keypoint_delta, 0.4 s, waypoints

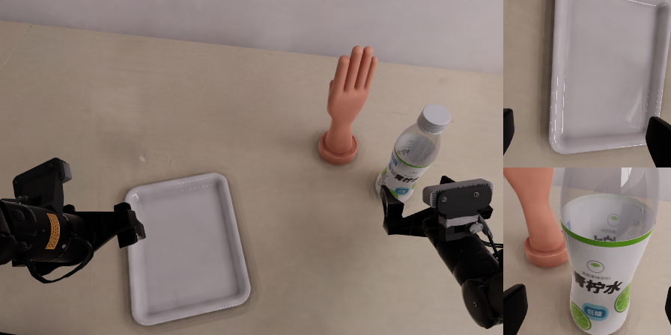R 274 595 338, -15 36 92, 99 -1 16, 99. L -205 541 223, 22 92 31, 93 -30 21, 99. Camera 694, 0 84 54, 100 0 0

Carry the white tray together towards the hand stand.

R374445443467555431466577468 L500500500504499501496501499
